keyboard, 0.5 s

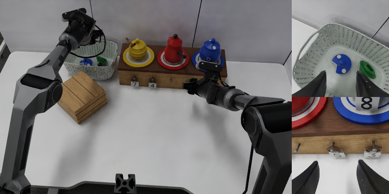R 184 782 656, -12 65 75, 98 19 -1, 45. L -236 728 814, -21 82 53, 93 0 37, 34. Camera 891, 0 79 61, 100 0 0

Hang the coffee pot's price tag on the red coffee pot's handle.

R> a22 f43 s2 i4 e4 l9
